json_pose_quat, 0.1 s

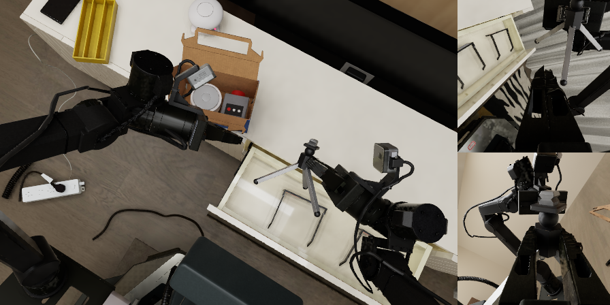R 418 -29 315, 9 97 23, 39 17 -90, 22. L 390 95 303, 27 -92 -29, -33 -37 87, 0. Camera 277 43 869, 15 9 -98, 51 -86 0
{"right": {"position": [0.418, -0.029, 0.315], "rotation": [0.761, -0.616, -0.090, -0.185], "gripper": 0.022}, "left": {"position": [0.390, 0.095, 0.303], "rotation": [0.557, 0.801, -0.061, 0.211], "gripper": 0.000}}

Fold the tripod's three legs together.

{"right": {"gripper": 0.008}, "left": {"position": [0.377, 0.082, 0.315], "rotation": [0.617, 0.756, -0.086, 0.201]}}
